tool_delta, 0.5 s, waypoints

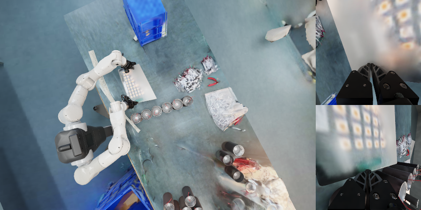R -194 1208 82, 52 82 23, 80 -57 18, 0. L -235 1210 423, 33 94 -1, -94 33 -11, 0. Camera 1333, 0 100 5, 100 0 0

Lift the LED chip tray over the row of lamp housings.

R512502496499504501500 L512493503502503501500
